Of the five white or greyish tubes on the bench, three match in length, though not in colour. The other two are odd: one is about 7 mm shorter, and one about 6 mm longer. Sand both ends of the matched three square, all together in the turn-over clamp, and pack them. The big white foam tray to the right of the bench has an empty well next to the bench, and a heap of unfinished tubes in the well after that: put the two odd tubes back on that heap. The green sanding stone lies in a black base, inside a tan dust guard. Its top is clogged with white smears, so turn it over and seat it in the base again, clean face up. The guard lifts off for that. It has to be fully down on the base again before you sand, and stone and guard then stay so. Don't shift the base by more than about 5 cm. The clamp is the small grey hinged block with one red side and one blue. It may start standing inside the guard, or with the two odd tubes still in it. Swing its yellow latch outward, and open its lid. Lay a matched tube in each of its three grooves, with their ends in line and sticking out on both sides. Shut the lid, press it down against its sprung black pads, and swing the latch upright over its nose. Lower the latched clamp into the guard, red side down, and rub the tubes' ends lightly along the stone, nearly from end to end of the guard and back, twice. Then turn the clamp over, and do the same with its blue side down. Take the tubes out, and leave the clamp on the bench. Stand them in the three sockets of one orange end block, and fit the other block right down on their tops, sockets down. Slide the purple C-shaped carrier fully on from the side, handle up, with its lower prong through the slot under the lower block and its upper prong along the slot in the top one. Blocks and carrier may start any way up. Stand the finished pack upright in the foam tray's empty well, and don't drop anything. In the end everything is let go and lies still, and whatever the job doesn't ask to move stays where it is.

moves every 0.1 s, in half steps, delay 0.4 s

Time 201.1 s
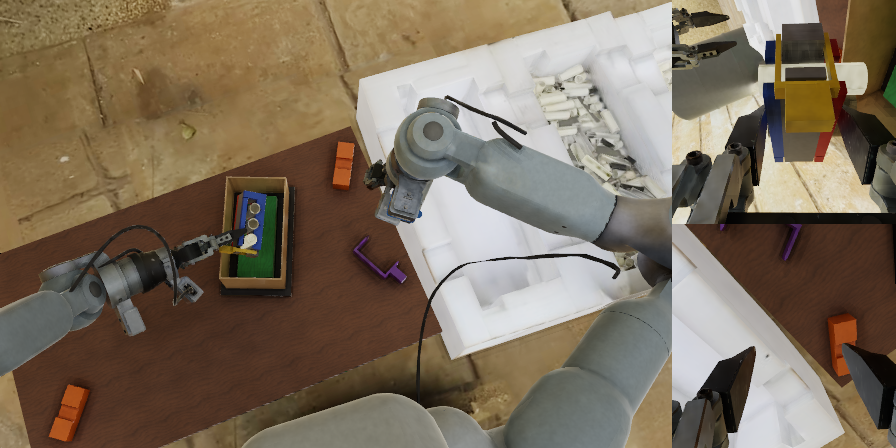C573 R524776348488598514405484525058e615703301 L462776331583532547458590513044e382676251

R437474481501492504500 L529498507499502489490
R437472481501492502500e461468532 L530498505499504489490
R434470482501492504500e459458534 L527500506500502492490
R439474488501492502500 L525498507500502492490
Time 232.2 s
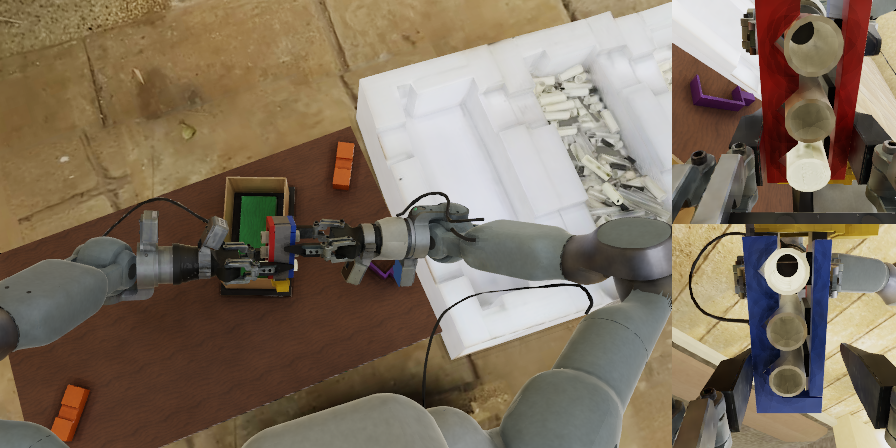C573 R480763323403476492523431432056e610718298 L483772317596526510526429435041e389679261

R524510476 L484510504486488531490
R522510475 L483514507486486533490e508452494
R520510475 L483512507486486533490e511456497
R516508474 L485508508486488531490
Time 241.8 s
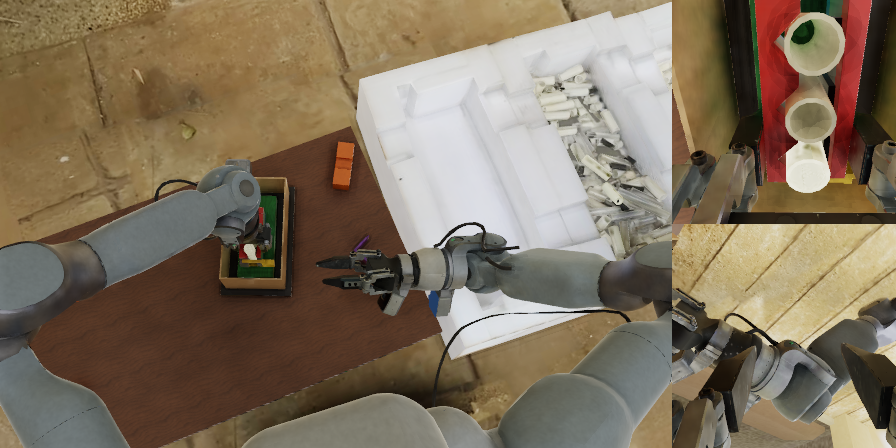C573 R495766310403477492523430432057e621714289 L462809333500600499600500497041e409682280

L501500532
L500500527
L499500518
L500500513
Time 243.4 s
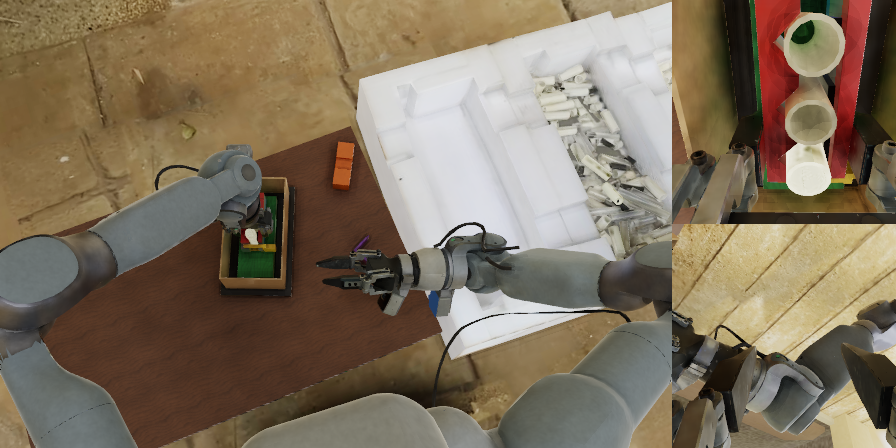C573 R495766310403477492523430432057e621714289 L462809337500600501600500498041e410683281

L498502464
L497502468
L497502476
L499502483
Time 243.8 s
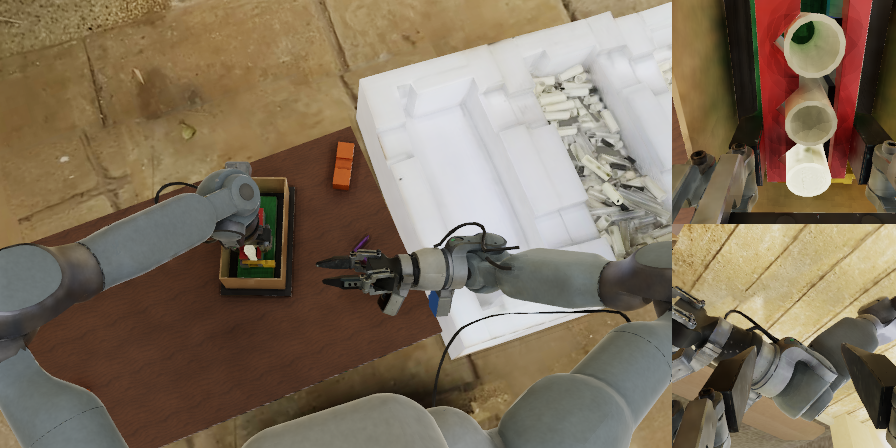C573 R495766310403477492523430432057e621714289 L462809329500600501600500498041e407682279

L498504491
L497504497
L498502508e510494507
L497502516e514496510
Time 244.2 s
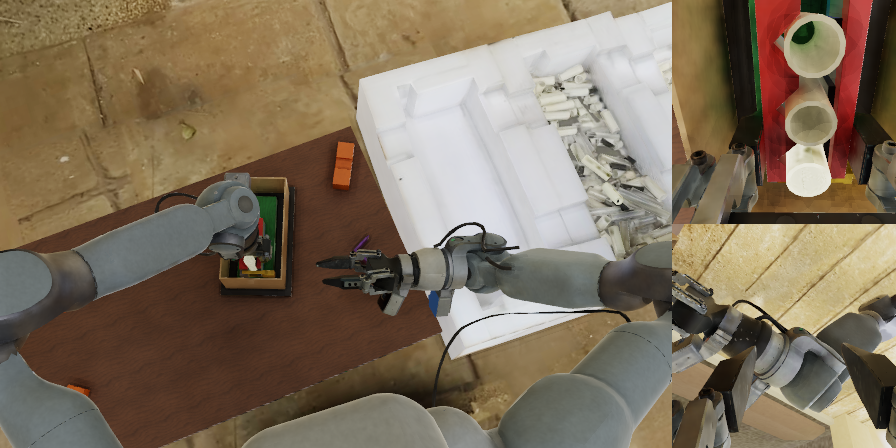C573 R495766310403477492523430432057e621714289 L462809326501600501600499498041e405681277

L496502528
L496502534
L497502539
L499502544
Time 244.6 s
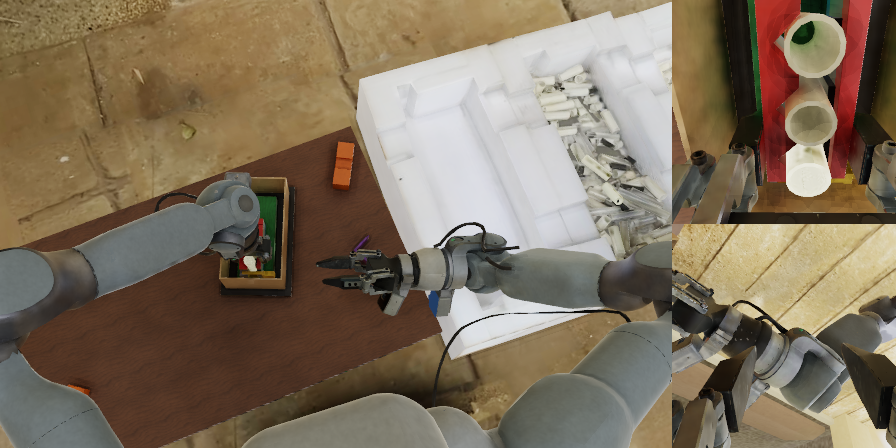C573 R495766310403477492523430432057e621714289 L462809326501600500600499498041e406681278

L499502544
L499502544
L499502539
L499500539
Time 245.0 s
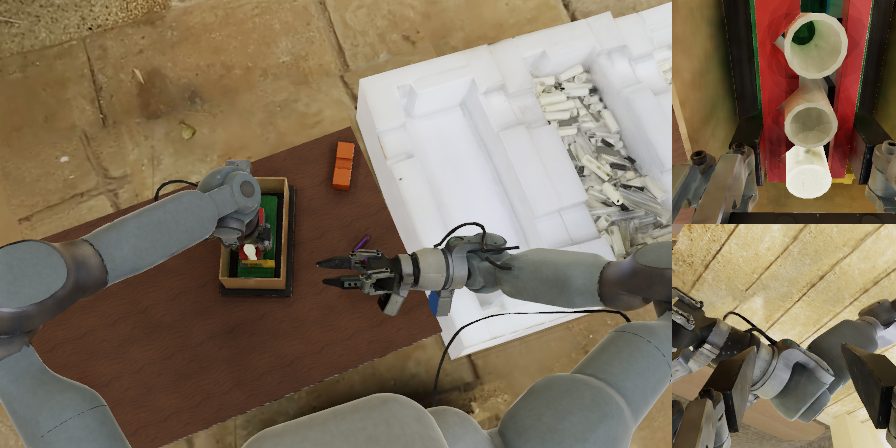C573 R495766310403477492523430432057e621714289 L462809333500600499600500497041e410682281

L498500533
L500500529
L501500519
L500500513
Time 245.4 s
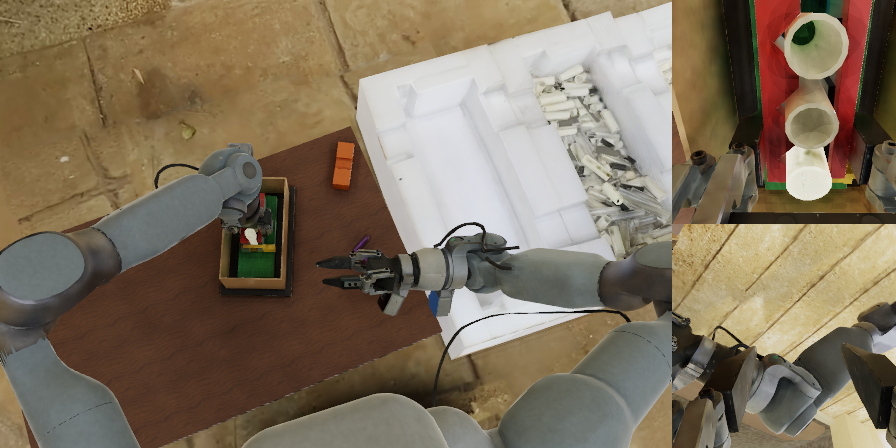C573 R495766310403477492523430432057e621714289 L462809340500600499600500498041e413683283

L499502502
L499504496
L500502485
L501502477
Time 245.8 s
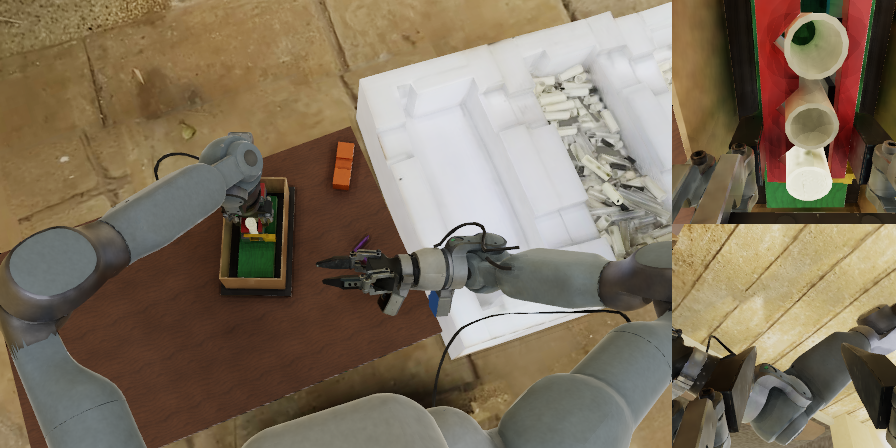C573 R495766310403477492523430432057e621714289 L462809345500600500600500498041e416684284

L502502467
L501504463
L498504458
L497504453
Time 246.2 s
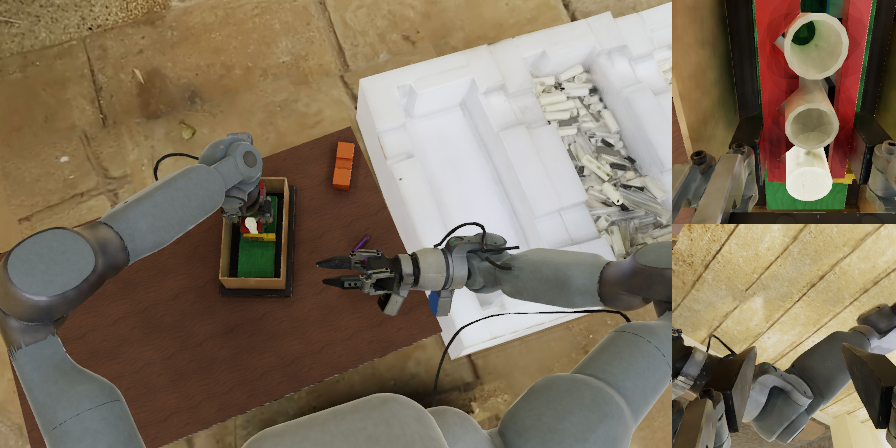C573 R495766310403477492523430432057e621714289 L462809344500600501600500498041e415684284

L498502451
L499502454
L501502469
L500502473
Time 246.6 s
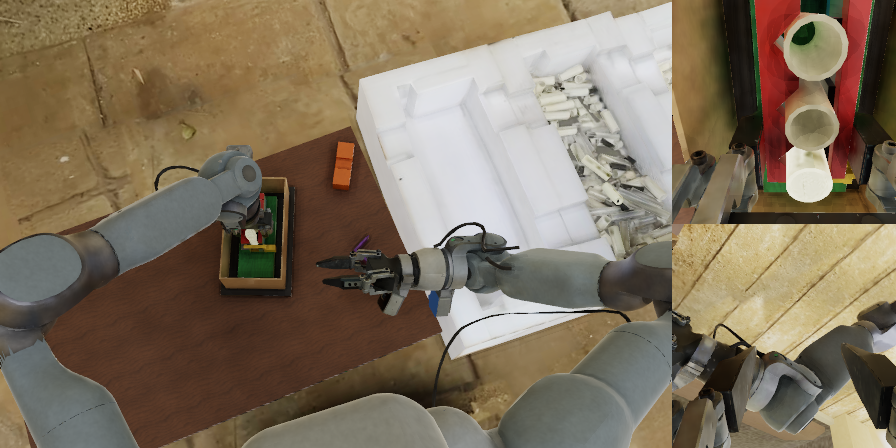C573 R495766310403477492523430432057e621714289 L462810337500600501600500499041e411683282

L498502472
L498502472
L498502480
L498502485
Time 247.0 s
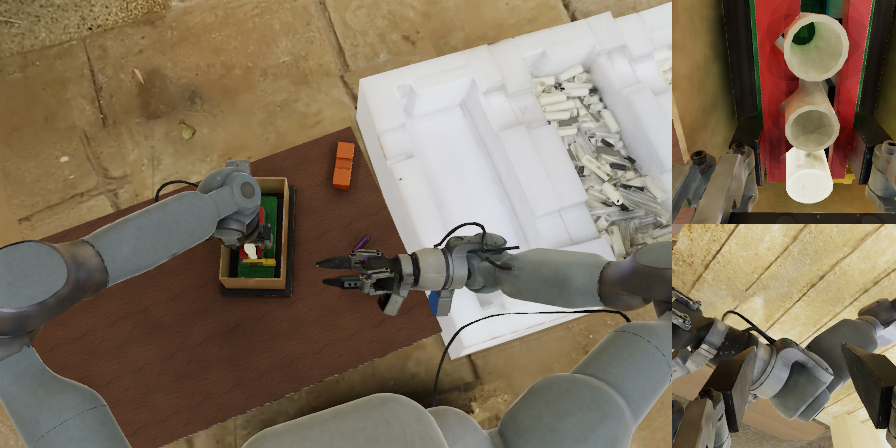C573 R495766310403477492523430432057e621714289 L462810332500600501600500498041e409682280

L496502484
L497502482
L497502482
L496502484
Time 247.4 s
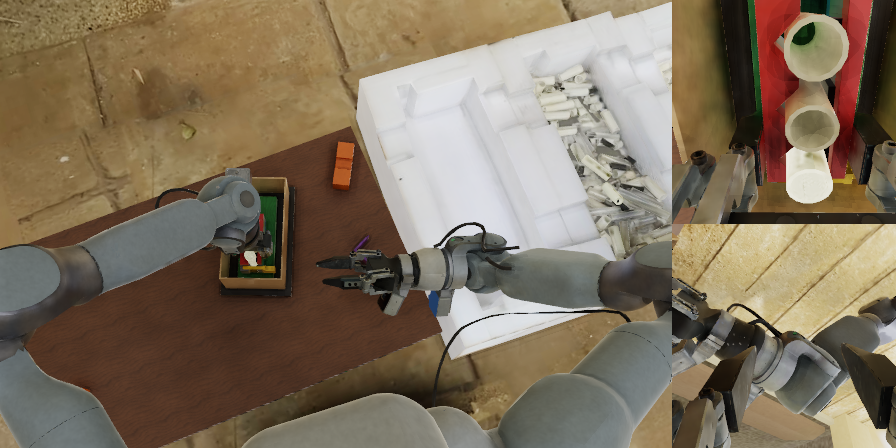C573 R495766310403477492523430432057e621714289 L462810328501600501600499498041e407681279

L496502484
L497502489
L496502493
L498502493
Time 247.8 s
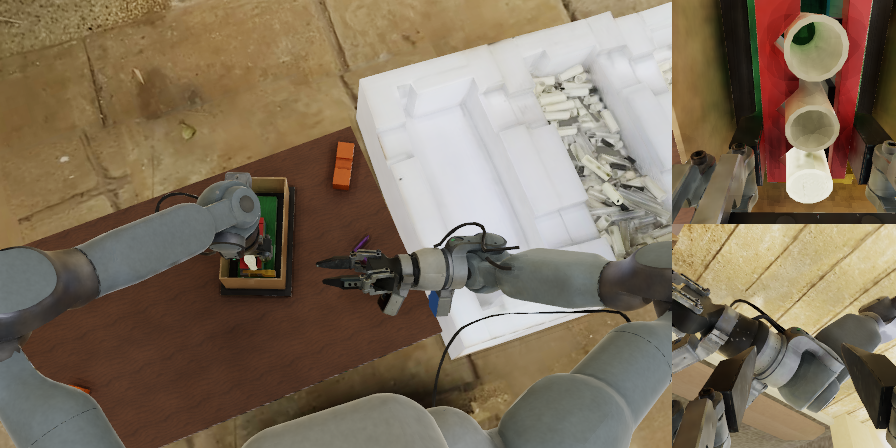C573 R495766310403477492523430432057e621714289 L462810326501600501600499498041e406681278

L498502493
L495502494
L497502495
L497502495
L497502495
L495502494
L495502494
L497502495
L497502495
L497502495
L497502495
L497502495
L497502495
L497502497
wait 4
R503504503493502494500 L498472506
R507506506485506487500 L498442512
R508502507486506485500 L504430528
R505498506487504488500 L508424528
R506500508485506487500 L507422519
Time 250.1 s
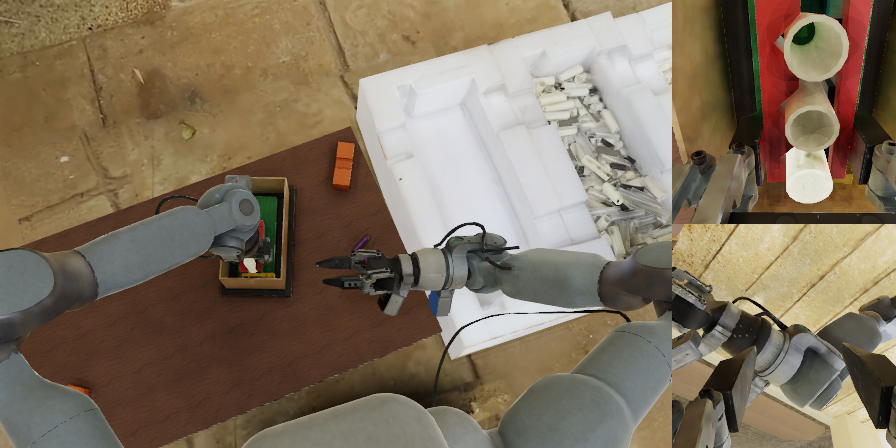C573 R495767310403478493521428433057e622713289 L461809324500600498600500498041e405679277

R507502506485506487500 L507422519
R507502506482506484500 L526430510510506495490
R508502509479506481500 L544436499514512489490e475480474
R510500509480506482500 L565460480517518484490e467498471
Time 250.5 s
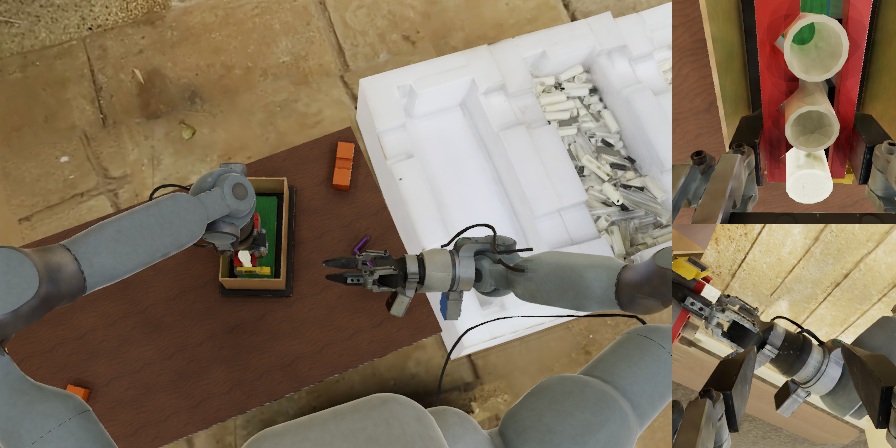C573 R497769312401487499511421440057e626709287 L460798325500600498600500498041e404673276

R508500509482508482500 L573480474522520484490
R503498505487506488500 L561492472515516486490
R503498503486504490500 L561492470513516485490
R505502506485504487500 L557492477517516486490
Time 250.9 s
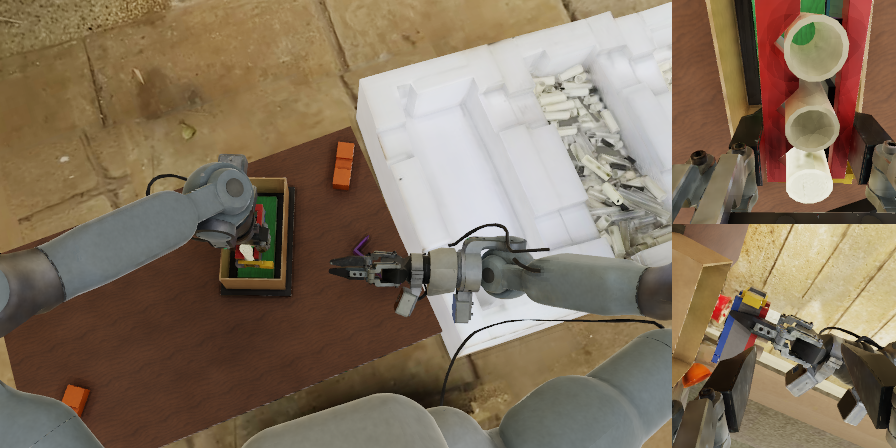C573 R500771314400503505495412453057e630702283 L466785325505600506600496491041e400668272

R507500506487504488500 L557492475515516486490
R501496502493502494500 L538492486507508492490e501492498
R499496504495502496500 L531492493507506492490e504486501
R501498504493504494500 L530490498511508493490
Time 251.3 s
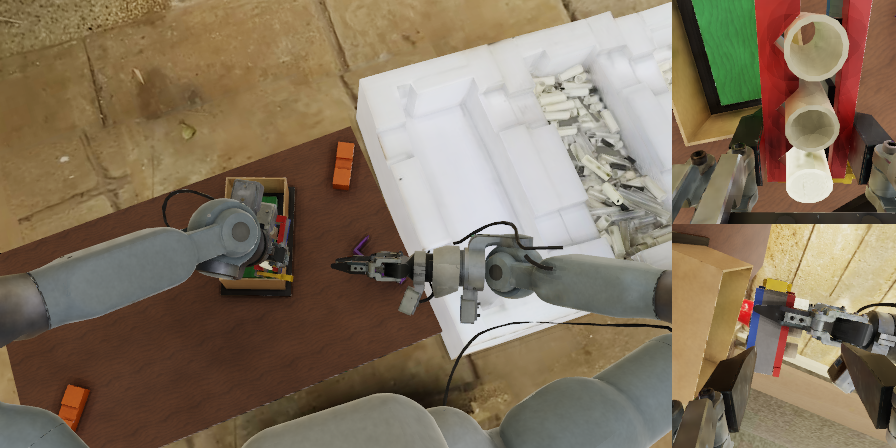C573 R502772316401514509484408464057e633698281 L476785319515598516597489478041e396669268

R501496504495502494500 L530492490508508494490
R499496502495502496500 L527492493508506494490
R501498504497502497500 L524492497506504493490
R501496502497500497500 L520494498506504495490
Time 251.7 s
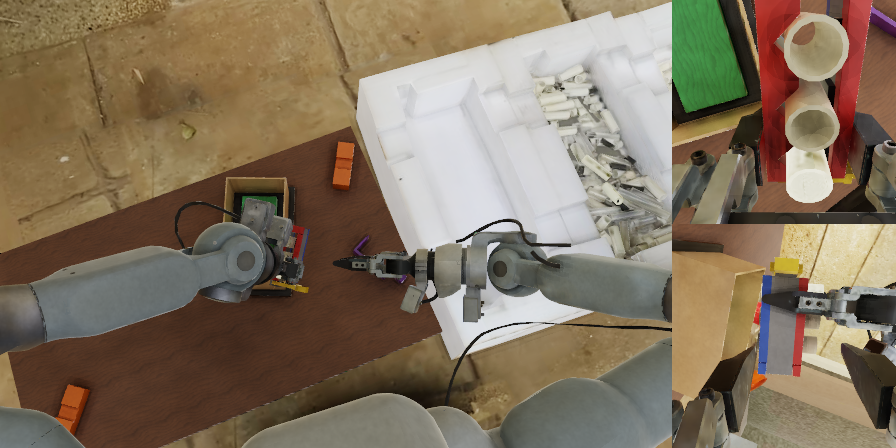C573 R502773316402519510479407469057e634695279 L482785316520596519595485473041e395670267

R499496504497500497500 L519494499506504495490
R499496504 L519494499504504495490
R499498502499502498500 L517492499506504495490e502492501
L516492501506502495490e502492501
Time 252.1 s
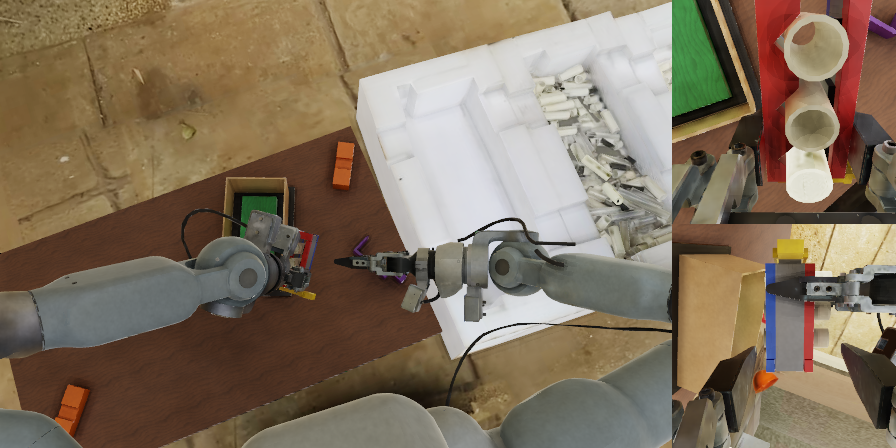C573 R503773317403523510475407473057e635694278 L486785314524595522593484468041e394670266

R498494501 L511492503
R498496501 L510492507
R498496501 L508492509
R498496501 L508492509
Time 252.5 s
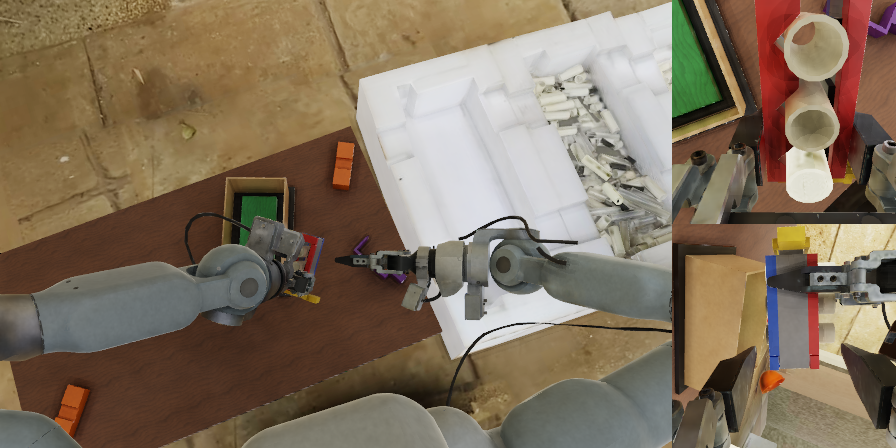C573 R503773317404525511473407474057e635693278 L488785312526594523592483466041e394671266

R498496501 L508492509
L508492509
L508492509
L507492506
L505494506
L503496503
L503496503
L503496503
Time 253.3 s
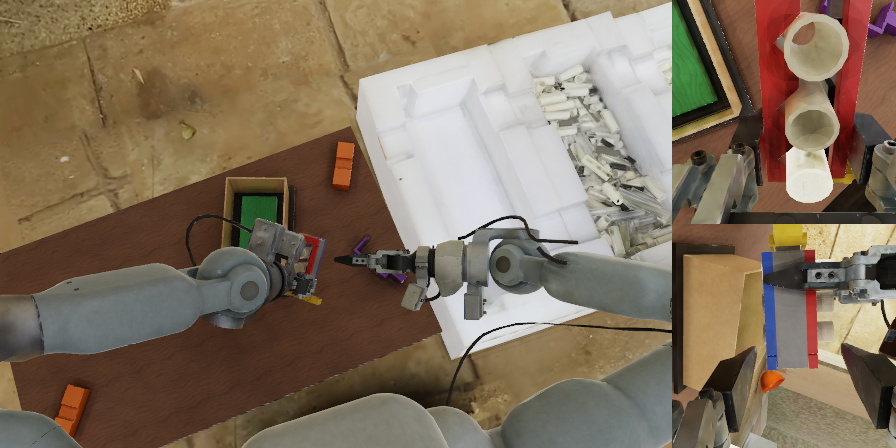C573 R503773317404525511473407474057e635693278 L488785313527593524592482465041e394670266

L503496503
L501498502
hold
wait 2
R481508501
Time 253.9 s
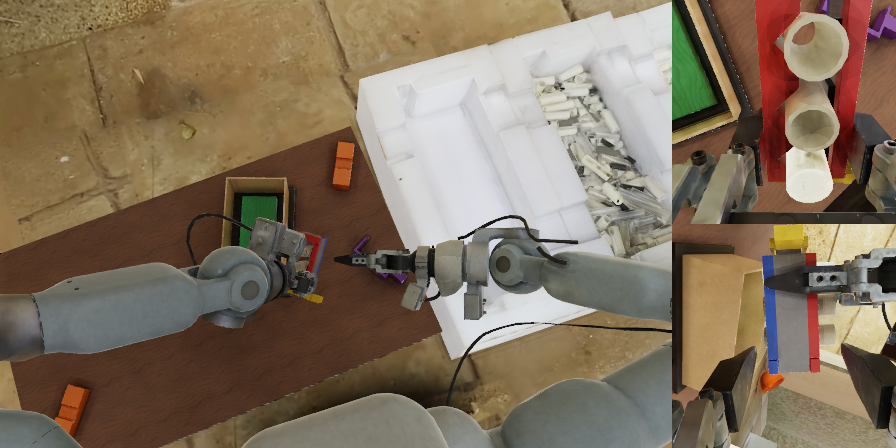C573 R503773317404525511473407474057e635693278 L489784313527593524592482465041e394670266

R465514500
R461514497
R480510498
R485510502
R482510503
R481508501
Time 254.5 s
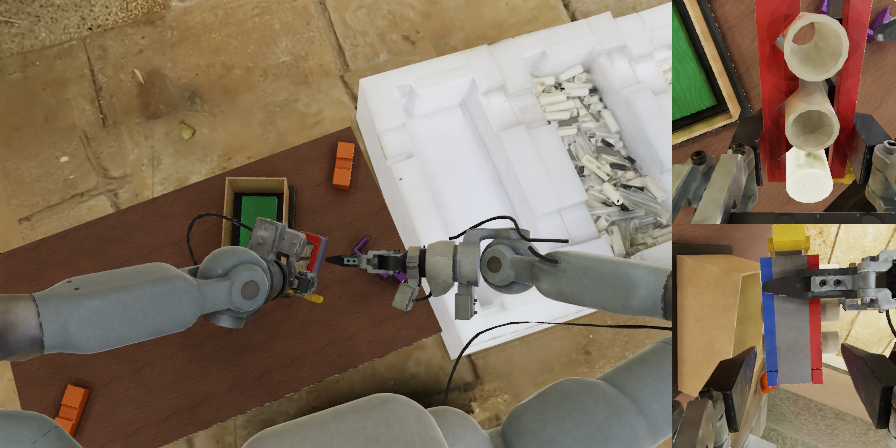C573 R498774317404524511474407474057e633696281 L489784313527593524592482465041e394670266

R485508500
R487508500
R487508500
R487506500
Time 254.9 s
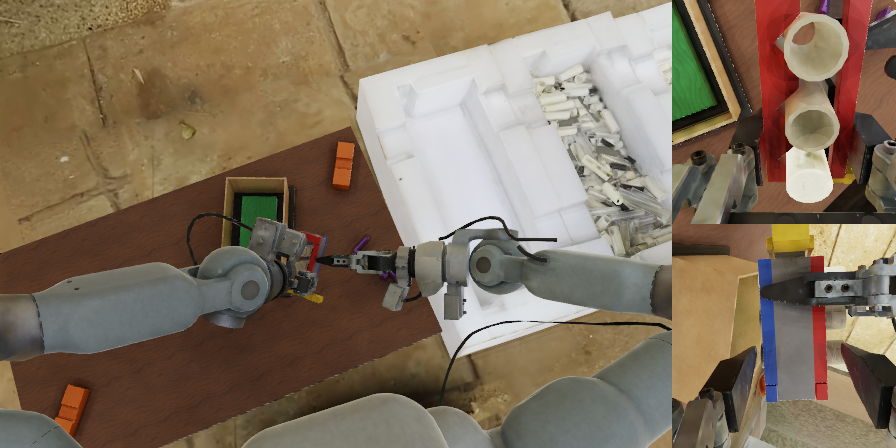C573 R494775317404524511474407474057e632698283 L489784313527593524592482465041e394670266

R487506500
R491506502
R496504501
R500504500
